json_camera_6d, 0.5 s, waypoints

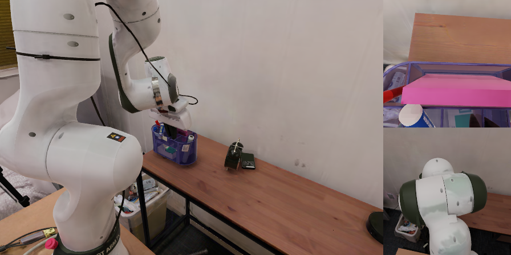R -74 42 961, 14 76 63, 79 30 -53, 2. Camera 616, 0 -88 -48
{"arm": {"position": [-0.074, 0.042, 0.961], "rotation": [0.593, -0.575, 0.563, 0.793, 0.297, -0.532], "gripper": 0.002}}

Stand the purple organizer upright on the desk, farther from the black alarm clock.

{"arm": {"position": [-0.095, 0.064, 0.940], "rotation": [0.596, -0.580, 0.556, 0.790, 0.299, -0.535], "gripper": 0.000}}
